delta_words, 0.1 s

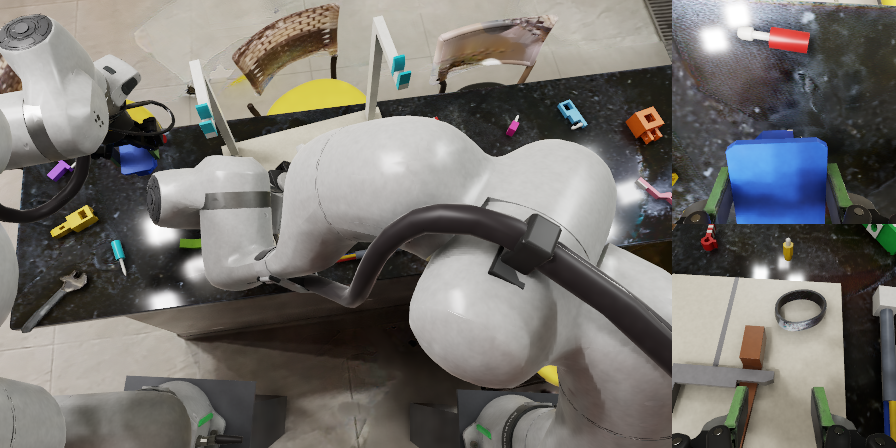R -27 834 338, 68 67 28, 36 3 -93, 44. L -392 814 417, 0 100 0, 98 0 21, 61. Camera 917, -1 95 32, 100 1 0

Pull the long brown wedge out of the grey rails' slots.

R left 15 down 1 away 20 tipaway 1 cw 4 tipright 7 close 1 L right 0 tipaway 0 close 40
